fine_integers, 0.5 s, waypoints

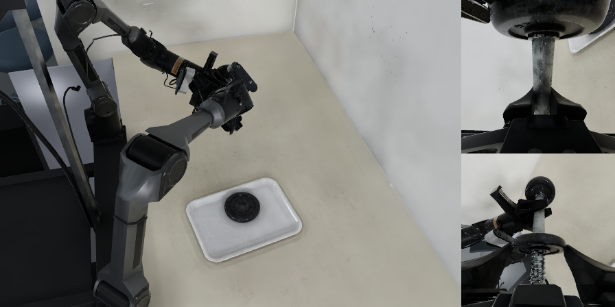R 274 131 233, -10 75 -66, 51 -53 -68, 100. L 333 211 196, 78 -54 -32, -41 -6 -91, 22. Camera 98 -745 994, 17 66 -73, 97 -25 0
27352,13143,23292,-21945,-6589,-1696,9960,33275,21118,19627,-13394,18432,-15424,2220

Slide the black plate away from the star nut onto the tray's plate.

27679,14018,22762,-21884,-6628,-2002,9594,33273,21104,19627,-13395,18434,-15428,0
